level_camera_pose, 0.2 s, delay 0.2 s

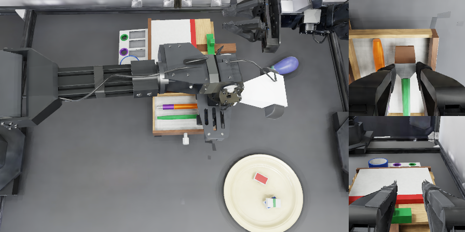R 107 504 377, -100 -1 4, 4 1 100, 26. L 60 586 188, -6 100 1, 2 1 -100, 21. Camera 679, -1 95 30, 100 1 0
R527626344400499504504501600026 L515647297494600501502501400021

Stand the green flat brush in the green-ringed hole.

R527626344400499504504501600027 L508630302511598517511516402010
